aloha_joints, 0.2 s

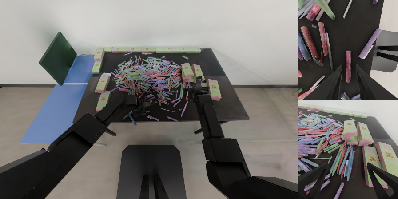R joints -5 8 0 -86 0 -1 35, 600 -271 103, 82 -10 -56, -2 -99 14, 99. L joints 20 -17 -39 76 17 -49 -58, 468 60 21, 6 -34 -94, -99 -16 0, 33. Torso joints 20. Base. Camera 217 25 626, 50 0 -87, 0 -100 0
[0.341, -0.299, -0.676, 1.333, 0.294, -0.857, -1.020, 0.33, -0.086, 0.138, -0.004, -1.499, 0.002, -0.009, 0.619, 0.99, 0.020, 0.000, 0.000, 0.000]

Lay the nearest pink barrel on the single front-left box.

[0.341, -0.295, -0.681, 1.316, 0.279, -0.856, -0.999, 0.33, -0.086, 0.138, -0.004, -1.499, 0.002, -0.009, 0.619, 0.99, 0.020, 0.000, 0.000, 0.000]
